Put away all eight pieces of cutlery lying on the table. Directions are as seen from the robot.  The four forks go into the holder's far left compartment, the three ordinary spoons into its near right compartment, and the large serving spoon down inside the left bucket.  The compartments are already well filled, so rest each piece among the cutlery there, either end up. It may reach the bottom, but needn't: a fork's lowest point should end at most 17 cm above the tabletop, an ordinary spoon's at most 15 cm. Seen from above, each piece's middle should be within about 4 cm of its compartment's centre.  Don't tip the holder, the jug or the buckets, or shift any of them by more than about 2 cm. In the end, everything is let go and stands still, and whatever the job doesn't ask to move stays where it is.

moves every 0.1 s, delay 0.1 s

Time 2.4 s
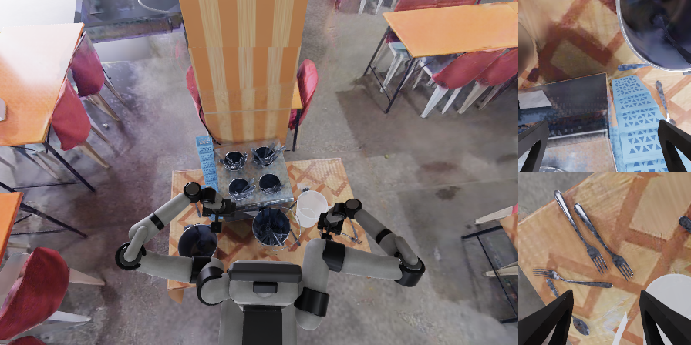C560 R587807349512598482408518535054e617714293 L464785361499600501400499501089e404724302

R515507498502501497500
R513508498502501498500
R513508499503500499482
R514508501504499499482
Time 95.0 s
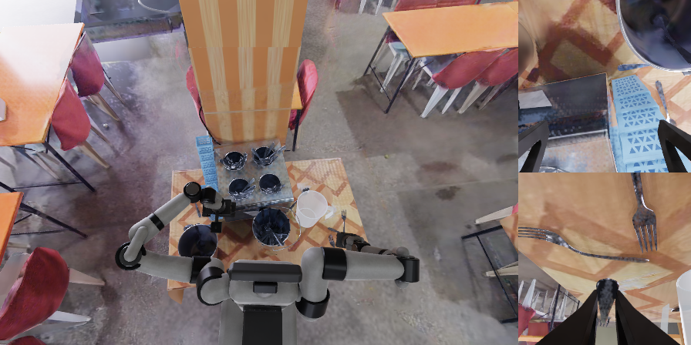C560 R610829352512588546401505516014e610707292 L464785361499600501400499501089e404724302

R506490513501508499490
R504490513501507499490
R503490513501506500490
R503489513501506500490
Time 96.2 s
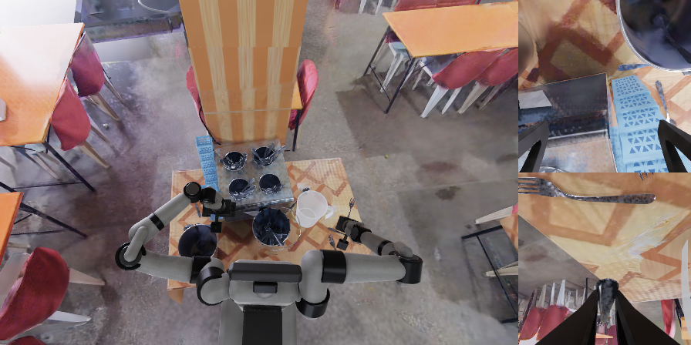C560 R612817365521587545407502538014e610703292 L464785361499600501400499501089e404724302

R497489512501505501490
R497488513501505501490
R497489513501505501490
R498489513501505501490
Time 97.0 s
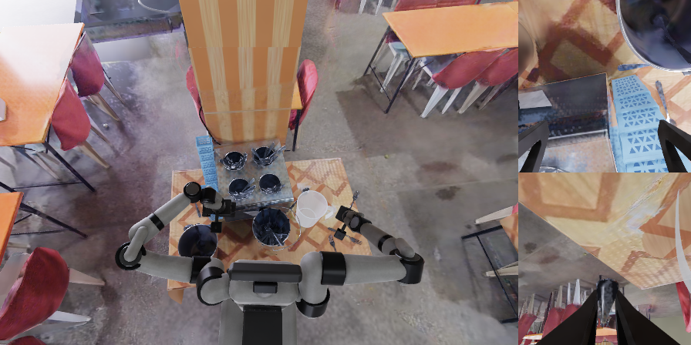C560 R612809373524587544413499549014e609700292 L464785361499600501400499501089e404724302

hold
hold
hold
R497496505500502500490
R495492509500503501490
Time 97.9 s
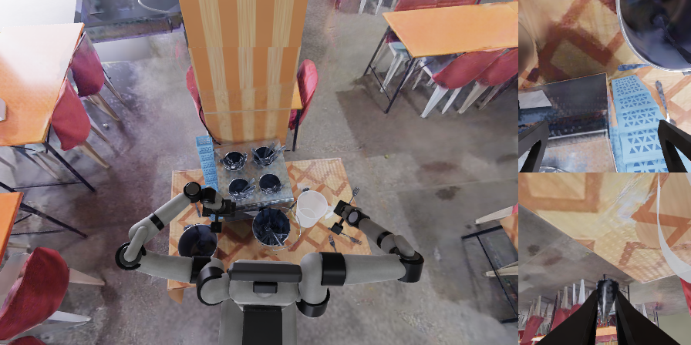C560 R609805377525587543416497554014e609700293 L464785361499600501400499501089e404724302

R494489512501503502490
R495488512501503501490
R496493507
R494493507501502501490
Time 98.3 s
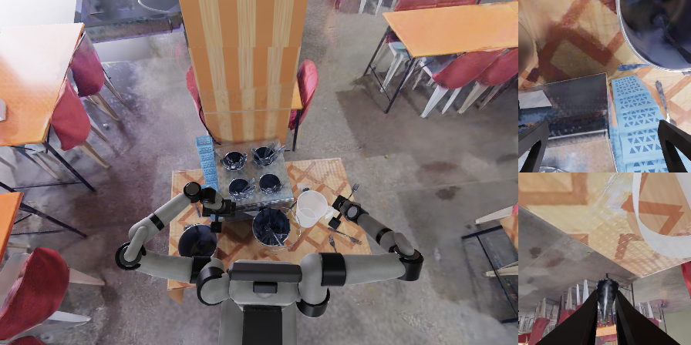C560 R607801381524587543418494558014e609699294 L464785361499600501400499501089e404724302

R493492509500503502490
R491489512501503502490
R491488513501502501490
R492491510501503501490
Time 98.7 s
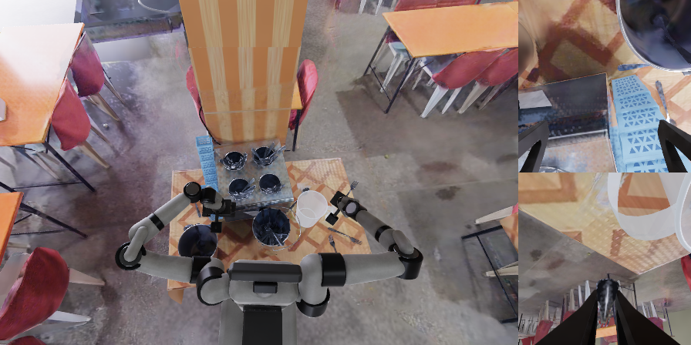C560 R605799384524587543421492560014e608699296 L464785361499600501400499501089e404724302

R491490511501503502490
R491489511501503502490
R492489512501503501490
R495493508
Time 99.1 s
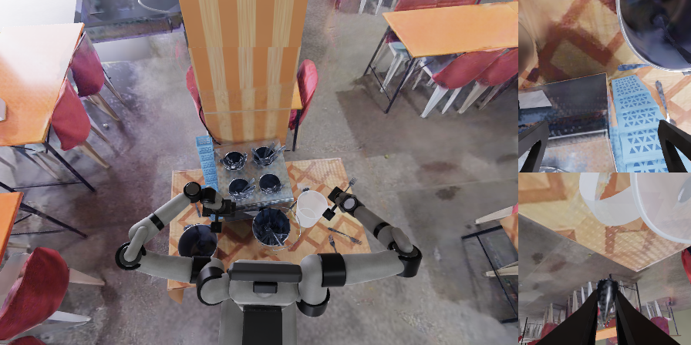C560 R601795388523588542423490563014e608699297 L464785361499600501400499501089e404724302

R493493508501501501490
R493492508500502502490
R490489511501502502490
R490489511501502502490
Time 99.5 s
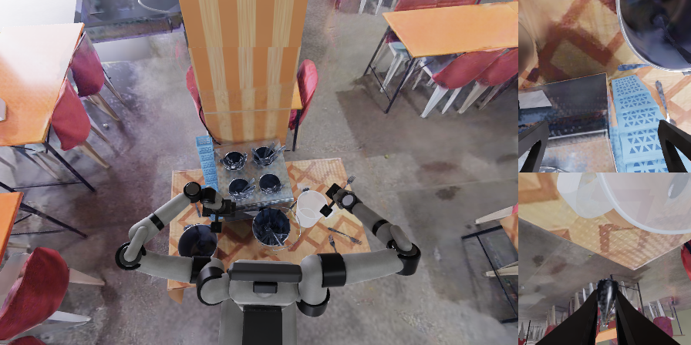C560 R598793391522588542425488565014e607699298 L464785361499600501400499501089e404724302

R491491509501503502490
R491491511501503502490
R490490511501502502490
R490490511501502502490
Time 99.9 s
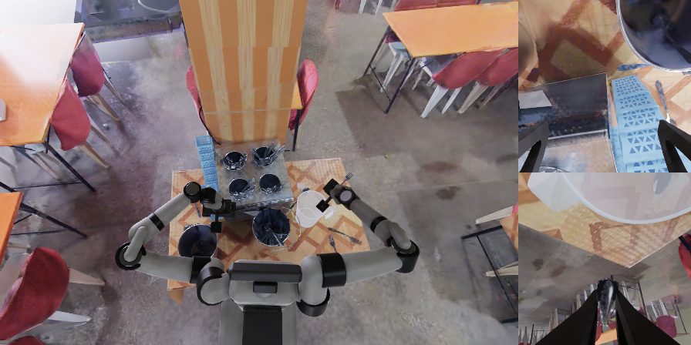C560 R594790394521589542427485567014e607699300 L464785361499600501400499501089e404724302

R495493507
R494493507500502501490
R493492507500503501490
R490489511501503502490
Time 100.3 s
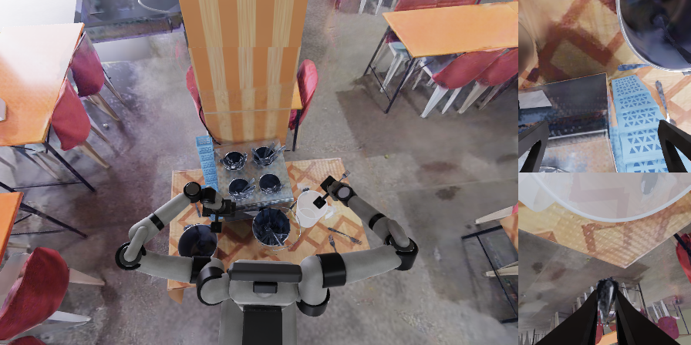C560 R591788397519589541429484569014e606699302 L464785361499600501400499501089e404724302

R490490510501502502490
R490491509500502502490
R492491509500503502490
R492490511501503502490
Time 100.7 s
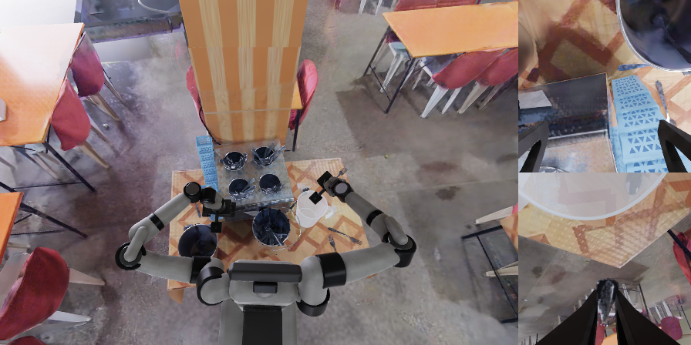C560 R587785400518590540432482571014e606699304 L464785361499600501400499501089e404724302

R491490510501503502490
R495494506
R494494506e501504503
R493493507500502501490
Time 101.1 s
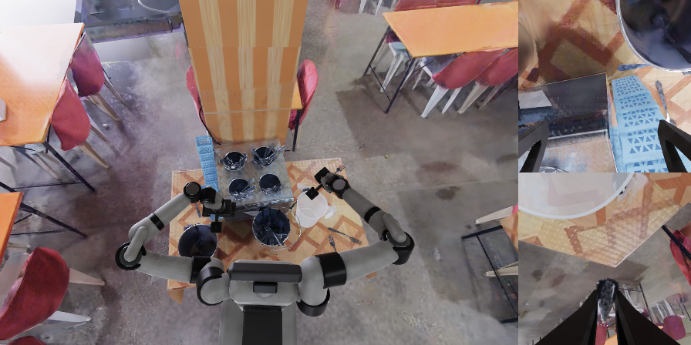C560 R583782403517590541434479572014e605700306 L464785361499600501400499501089e404724302

R490493508500502503490
R490496505499503503490
R489495506499503502490
R490492508500502502490
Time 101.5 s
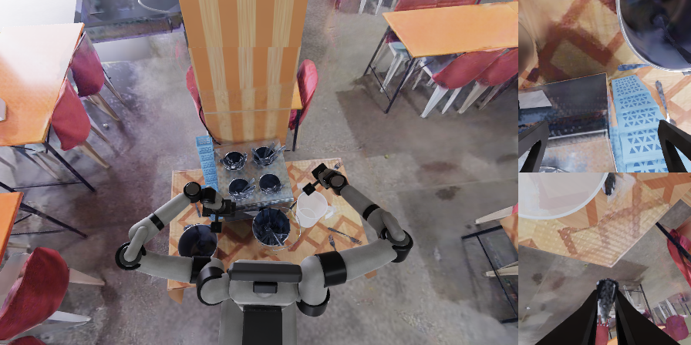C560 R579779406515590540436477574014e605700308 L464785361499600501400499501089e404724302

R490493508500502502490
R491493508500503502490
R494494506
R493493506500501502490
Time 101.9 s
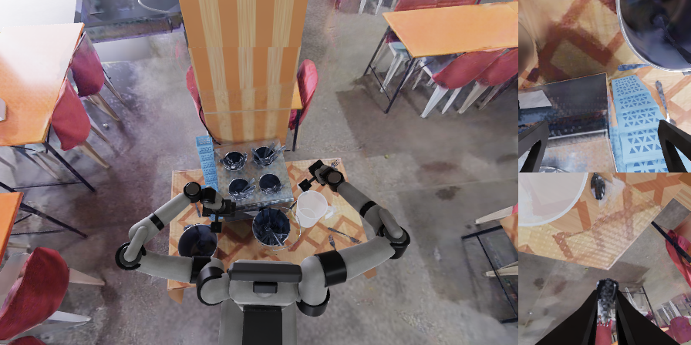C560 R575777408513591540439476575014e604701310 L464785361499600501400499501089e404724302

R492492506500502502490
R490491508500502502490
R488491508500502503490
R489491508500503503490
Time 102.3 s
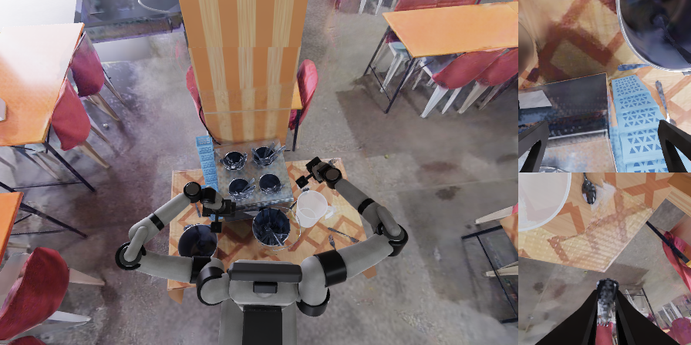C560 R571774411510592539441474576014e603701312 L464785361499600501400499501089e404724302

R490491508500503502490
R489492507500502502490
R489491508500502503490
R494493505
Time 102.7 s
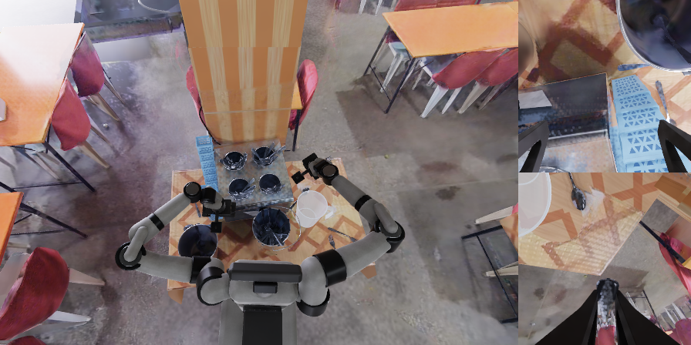C560 R566771413508592538444472578014e601702315 L464785361499600501400499501089e404724302

R494493505500502501490
R492493505500502502490
R488491507500502503490
R489491508500502503490
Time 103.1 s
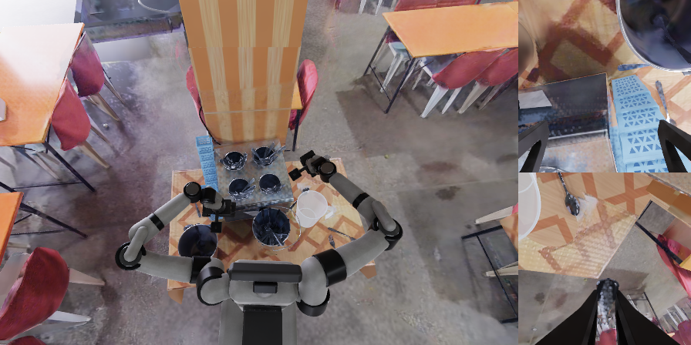C560 R563769415506592538446471579014e600702317 L464785361499600501400499501089e404724302

R489492507500502502490
R488492506500502502490
R488491506500502503490
R489490507500503503490e497505507
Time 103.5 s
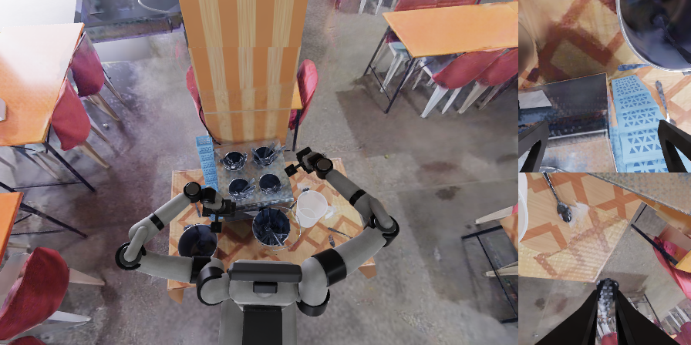C560 R558767417503593538449469580014e598703319 L464785361499600501400499501089e404724302

R494493505e499505505
R492496504499501502490
R490500502498501502490
R488496504499502503490
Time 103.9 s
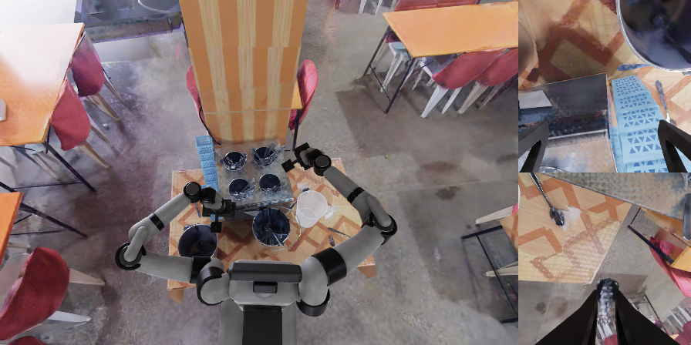C560 R554763420501593538452468581014e597704321 L464785361499600501400499501089e404724302

R488493505499502503490
R489494505499502503490
R488494506499502503490
R488493505499502504490
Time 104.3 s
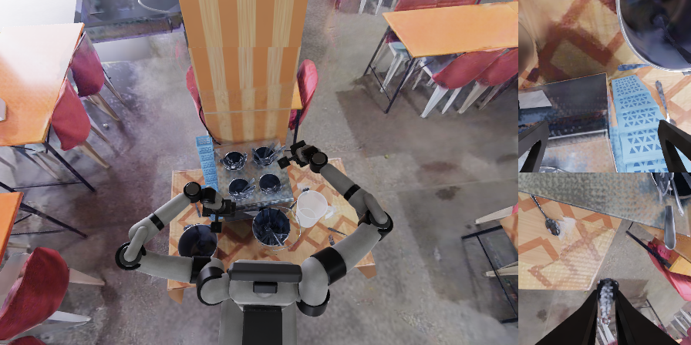C560 R549761421498593537455466583014e595704324 L464785361499600501400499501089e404724302

R488493505499503504490
R493496503
R492496503499501502490
R490493504499502502490
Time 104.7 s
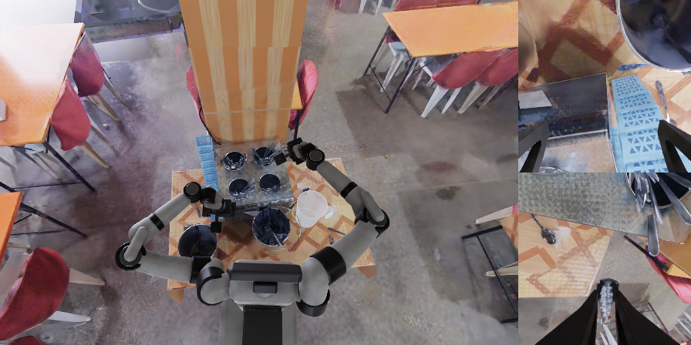C560 R545759423495593536458465584014e593705326 L464785361499600501400499501089e404724302

R488491505500502503490
R486492504499502504490
R488492505499502504490
R488492505499502503490
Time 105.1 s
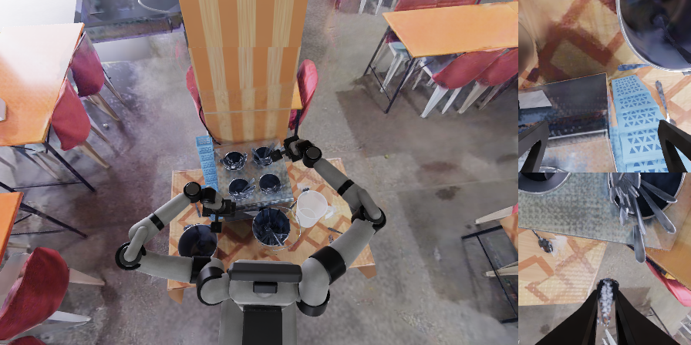C560 R540756424491593535461464585014e591706328 L464785361499600501400499501089e404724302

R487492504499502503490
R487492504499502503490
R492493504
R492494503499502502490
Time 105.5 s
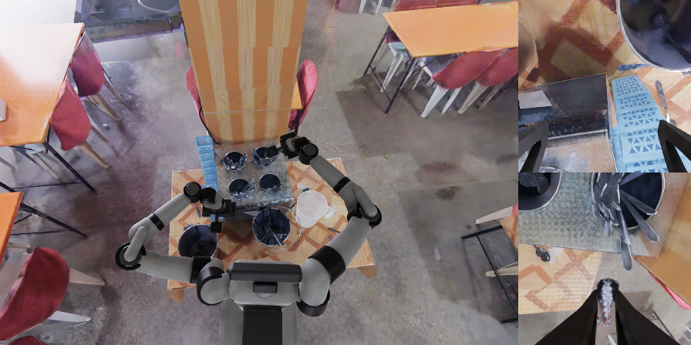C560 R535754426488593534464464586014e589706331 L464785361499600501400499501089e404724302

R490493503499502504490
R487491504499502504490
R487492504499502504490
R487493503499502504490
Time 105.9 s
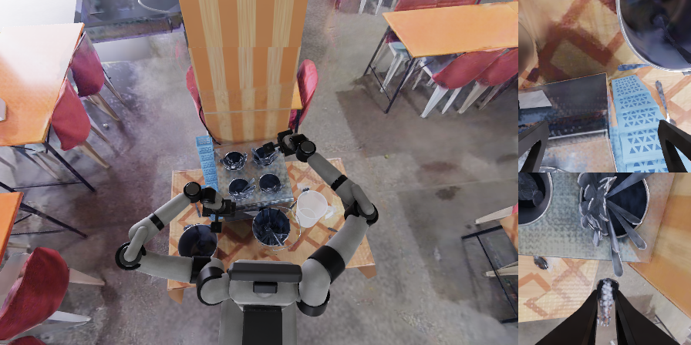C560 R531751427485593534468463587014e586706333 L464785361499600501400499501089e404724302

R487492503499502504490
R487493504499502503490
R487493504499502503490
R491494502499501503490e495505505
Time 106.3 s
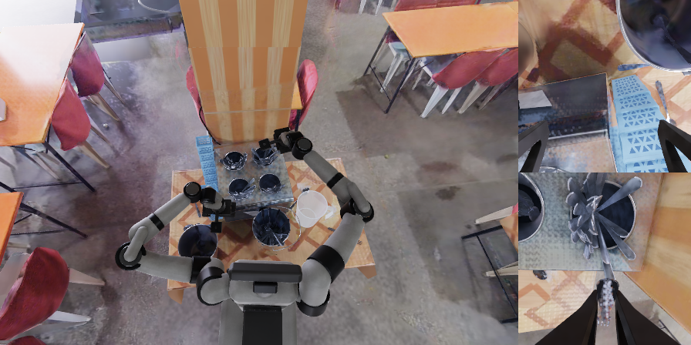C560 R526749429481592533472463588014e584707335 L464785361499600501400499501089e404724302

R491493502499502503490e495505505
R491495503498502503490
R486497502498501503490
R486496502498502504490
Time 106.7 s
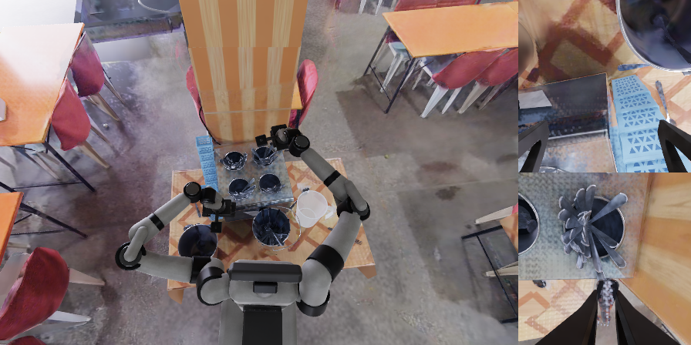C560 R522746430478592532475462589014e581708337 L464785361499600501400499501089e404724302

R487495503498503504490
R487495503498502504490
R486494502498502504490
R486494502498502505490
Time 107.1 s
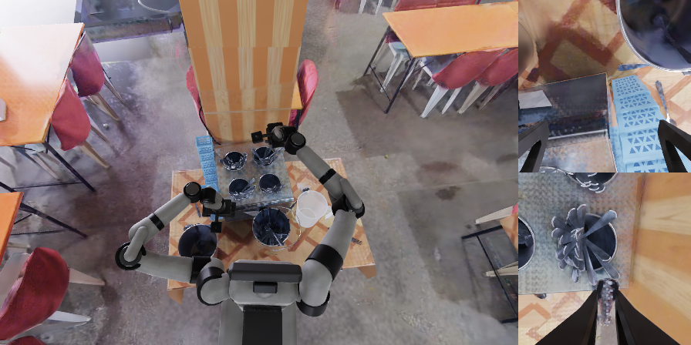C560 R516744431474591531479463590014e578708339 L464785361499600501400499501089e404724302

R491497501499501503490
R491496501499501503490
R490496502498502504490
R486494502498502505490
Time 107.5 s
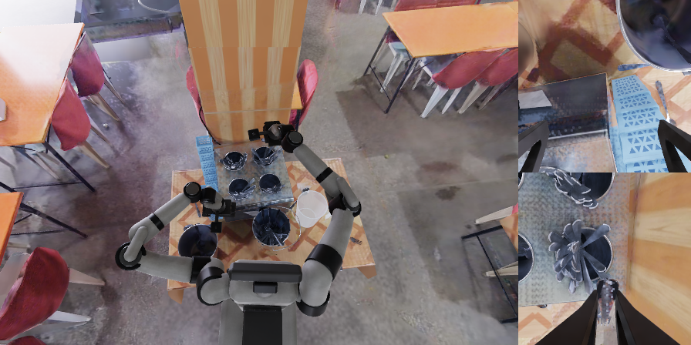C560 R512742432470590531482463591014e575709340 L464785361499600501400499501089e404724302

R485495501498502504490
R485495501498502504490
R485494502498502505490
R485493502498502505490
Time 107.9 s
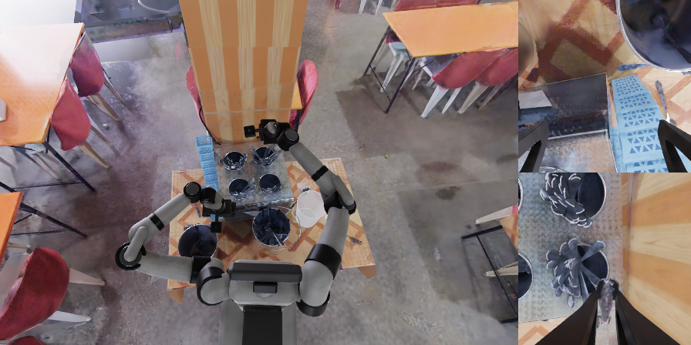C560 R507740432465589529486464592014e572709342 L464785361499600501400499501089e404724302

R486494502498502505490
R491496501498502503490
R490496501498502503490
R489496502498502504490
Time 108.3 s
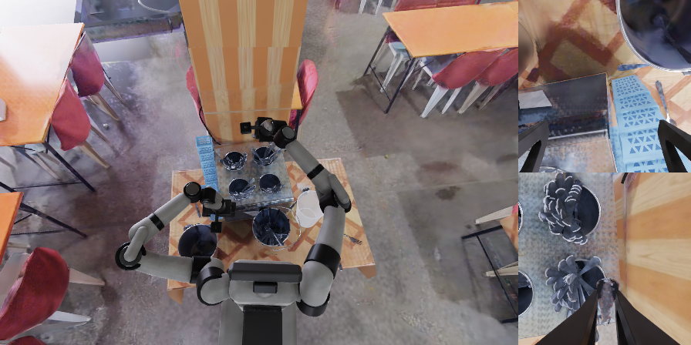C560 R502738433461588528490466594014e568709343 L464785361499600501400499501089e404724302

R485494501498502505490
R484494501498502505490
R484495501498502505490
R485495501498502505490
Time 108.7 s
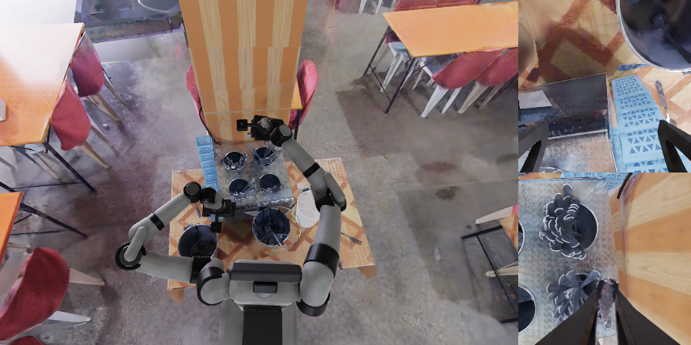C560 R496736433456586526494468595014e564710345 L464785361499600501400499501089e404724302

R485495501498502505490
R488497502498502505490
R487497502498502505490
R486497501497503505490
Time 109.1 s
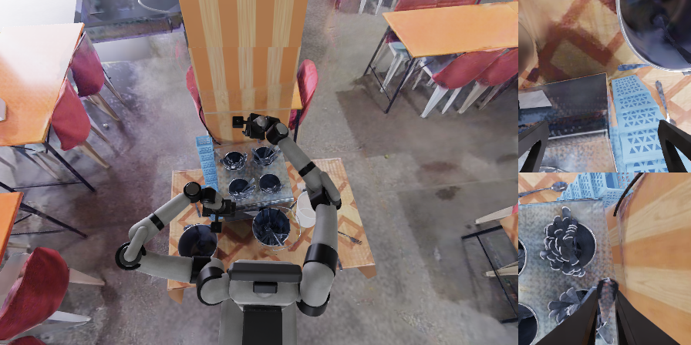C560 R491734434451584525498470595014e560710346 L464785361499600501400499501089e404724302

R485498500497503505490
R484497500497502505490
R484498501497502506490
R485499501497503506490
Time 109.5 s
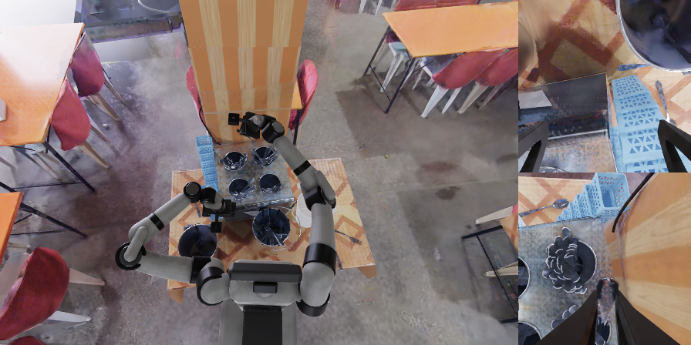C560 R485733434446581524503474596014e556710347 L464785361499600501400499501089e404724302

R485499501497503505490
R485501500497503505490
R485502500496503505490
R484502500496502506490
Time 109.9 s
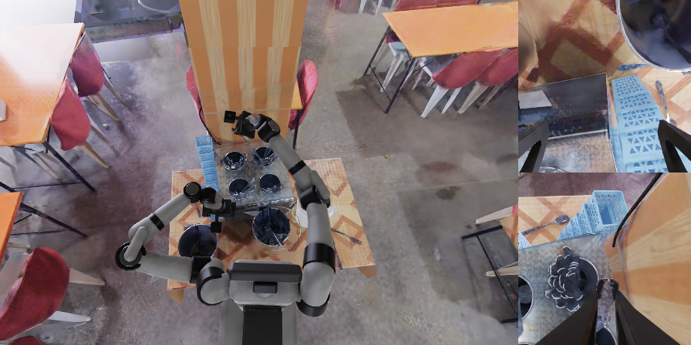C560 R479732434442578523508478597014e552711347 L464785361499600501400499501089e404724302

R484502500496502506490
R484503500496503506490
R485503500496503506490
R489503500497502504490
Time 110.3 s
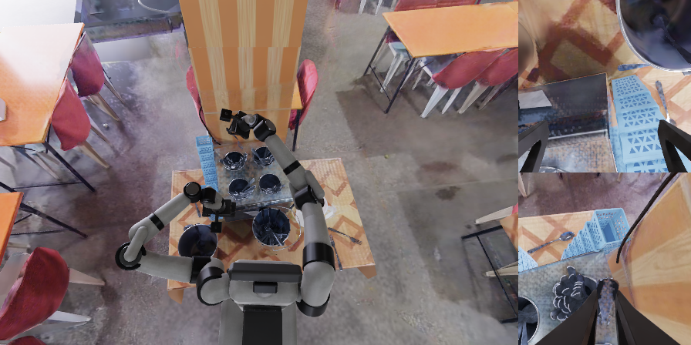C560 R473732434436574521512483598014e547712348 L464785361499600501400499501089e404724302

R492508500497502503504
R494512501497502503500
R493516501497502503500
R493516501497502503500
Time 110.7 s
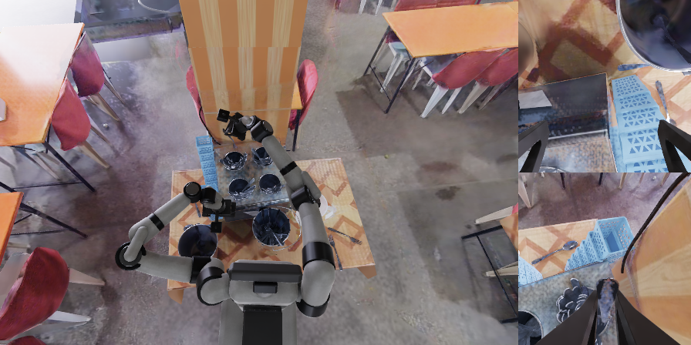C560 R469735434433572520514486598014e545714348 L464785361499600501400499501089e404724302

R493515500497502504500
R492514500497502504500e495514501
R494514501497502503500
R497514501
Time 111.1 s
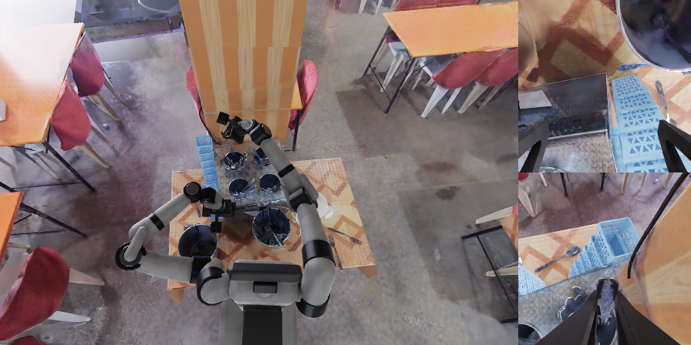C560 R467740434430569518517491598014e544718348 L464785361499600501400499501089e404724302

R501515501
R505518502
R504518501
R506518503
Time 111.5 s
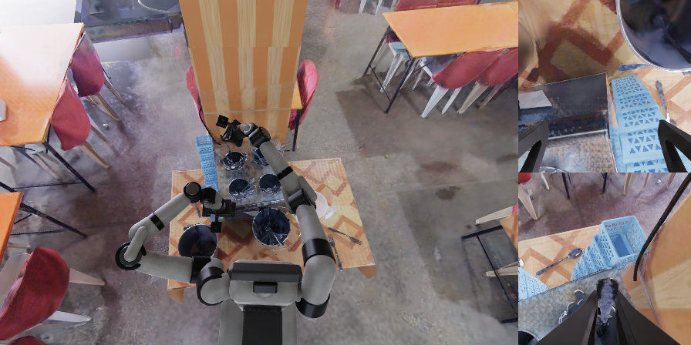C560 R465745434429568518517493598014e543722349 L464785361499600501400499501089e404724302

R506518503
R506518502
R505517502
R505512502
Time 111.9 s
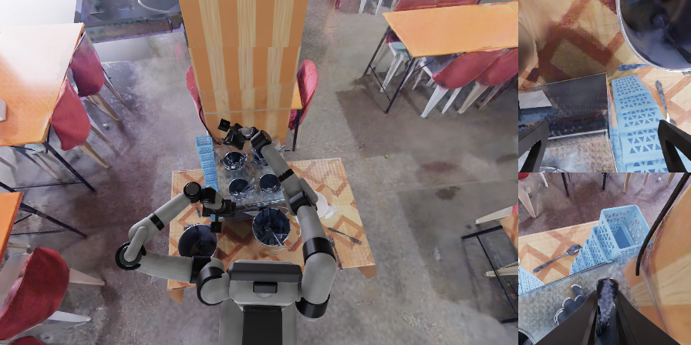C560 R467751434429568518518493598014e545725348 L464785361499600501400499501089e404724302

R504513502
R504514502
R505518501
R506519501
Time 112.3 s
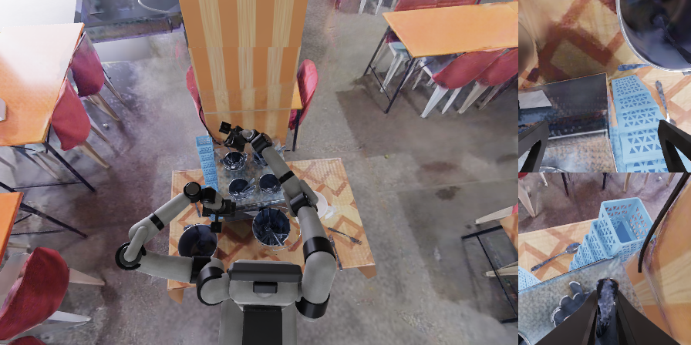C560 R467755434429568518518493598014e546728348 L464785361499600501400499501089e404724302

R506518502
R505518502
R505518502
R506518502
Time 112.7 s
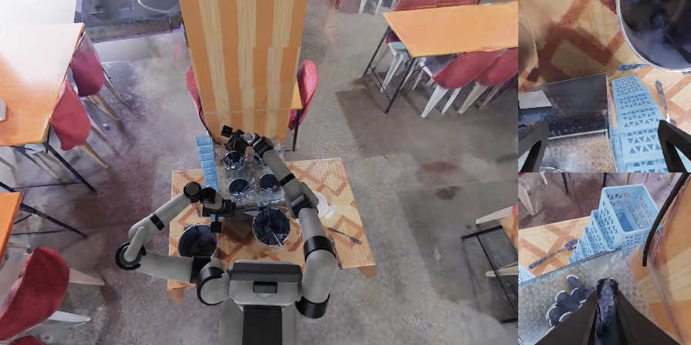C560 R468761434429568518517493598014e547731348 L464785361499600501400499501089e404724302

R505514502
R505513502
R505513502
R505515502
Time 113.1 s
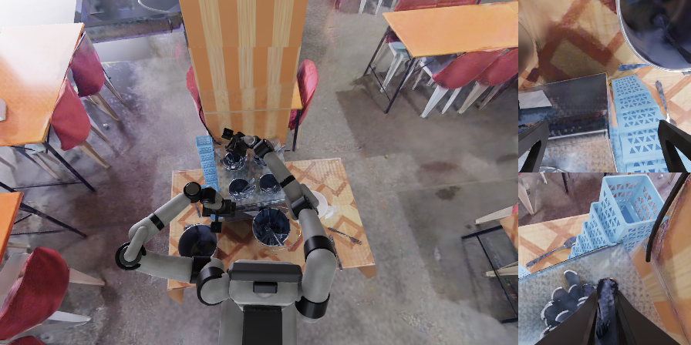C560 R468765434429568518517493598014e547733348 L464785361499600501400499501089e404724302

R506515502
R505514502
R505512502
R504512502
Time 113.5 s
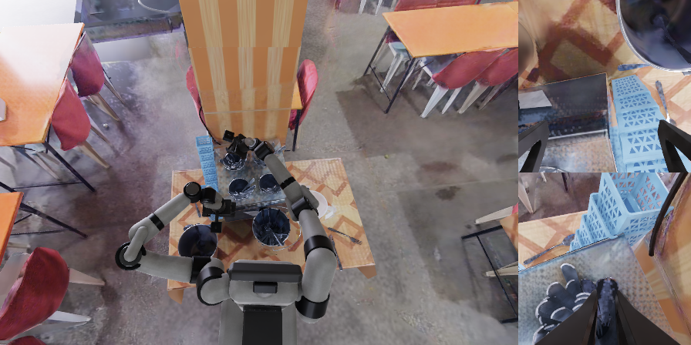C560 R469769434429568518517493598014e548735347 L464785361499600501400499501089e404724302

R504511502
R504511501
R503510501
R503509501
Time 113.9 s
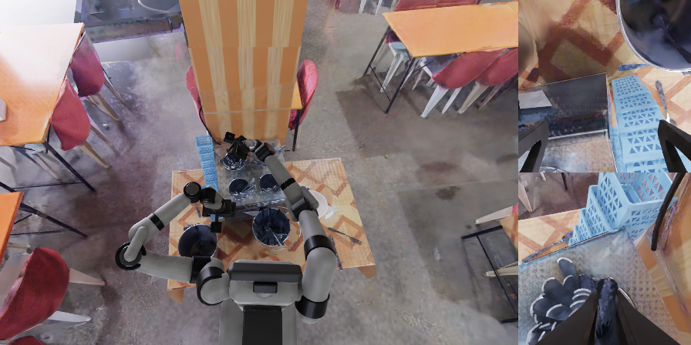C560 R470771434429568518518493598014e548736347 L464785361499600501400499501089e404724302

R504509502
R504509502
R504509501
R503509501
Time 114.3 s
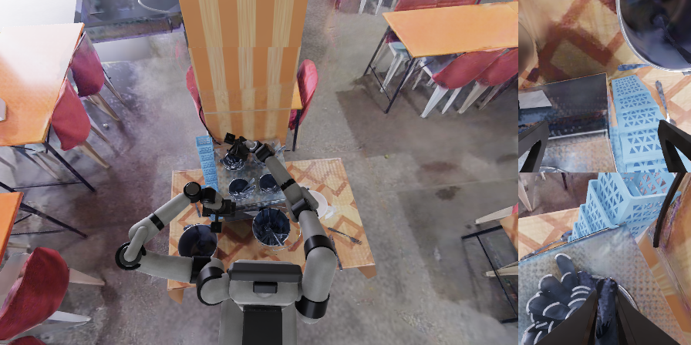C560 R470773434429568518518493598014e548737347 L464785361499600501400499501089e404724302

R504509501
R504509502
R504510502
R504509502
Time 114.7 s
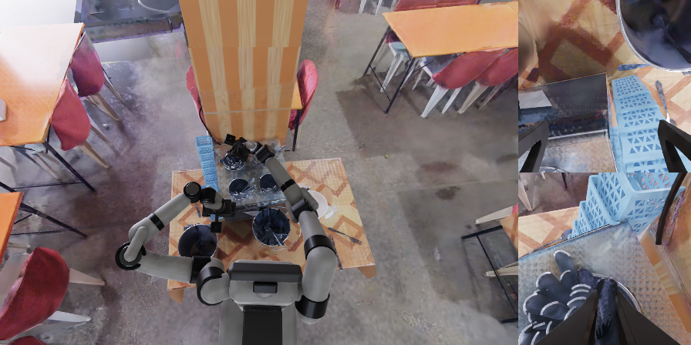C560 R470775434429568518518493598014e548737347 L464785361499600501400499501089e404724302

R503506501
R503504501
R502503501
R502504501
R502503501
R502503501
R502503501
R502503501
R502504501
R502503501
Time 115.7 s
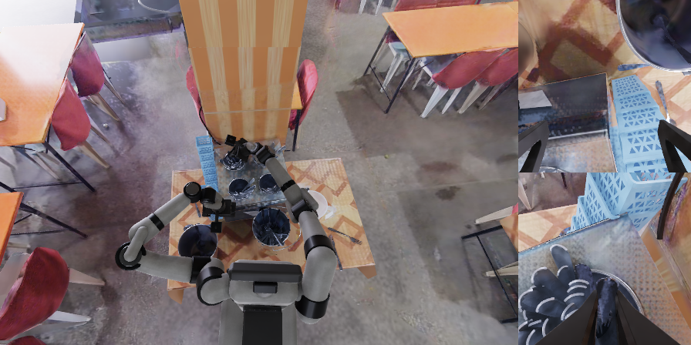C560 R471777435429568518518493598014e548738347 L464785361499600501400499501089e404724302

R501502501
hold
R502501500
R502500501
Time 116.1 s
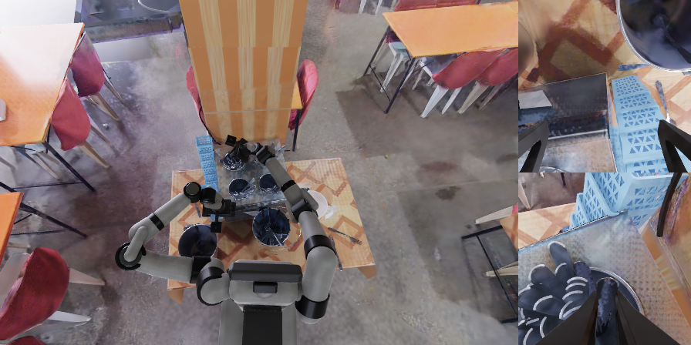C560 R471777435430569518518492598014e548738347 L464785361499600501400499501089e404724302

hold
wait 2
R501501500500500499514
hold
hold
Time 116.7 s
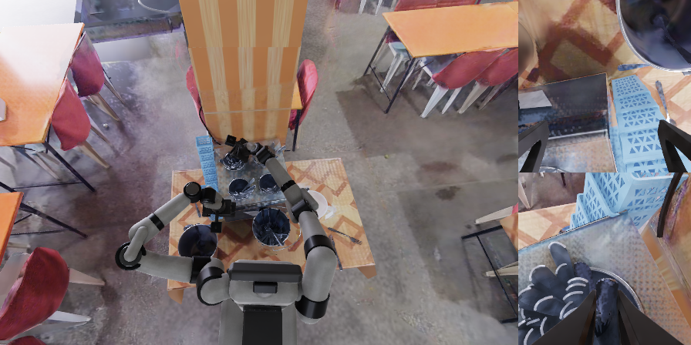C560 R471777435430569518518492598021e548738347 L464785361499600501400499501089e404724302

R500502500500500500491
R501502500
hold
R500501500500500500507
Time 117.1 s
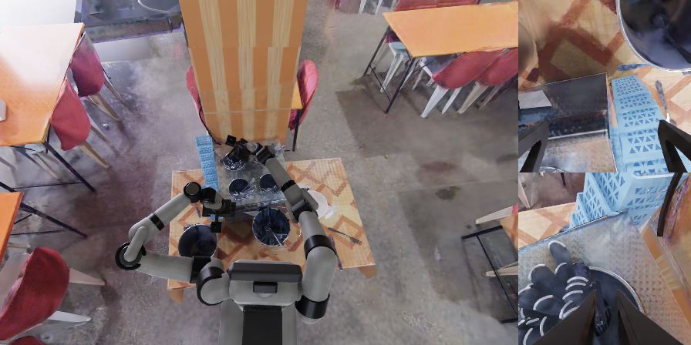C560 R471777435430569518518492598016e548738347 L464785361499600501400499501089e404724302

R500501500500500500506
hold
hold
hold
